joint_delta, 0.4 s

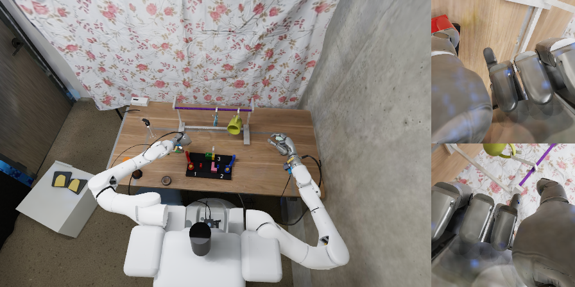R joints -116 -60 45 -126 50 -2 -1, 488 -316 348, 42 86 -29, -82 49 30, 28, tips -62 -142 236, -58 -178 236, -29 -143 139, -8 -144 135, 11 -149 126. L joints 11 75 67 -119 45 0 -21, 535 192 123, 23 26 -94, 89 -45 9, 38, tips -67 143 221, -66 192 223, -33 154 124, -12 156 120, 8 162 113. Camera -193 -43 1420, 51 2 -86, 5 -100 0

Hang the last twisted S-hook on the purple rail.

R500500500500500500500502t500499500i500500500r500500500 L495470453489545383483499t500500500i500500500r500500500
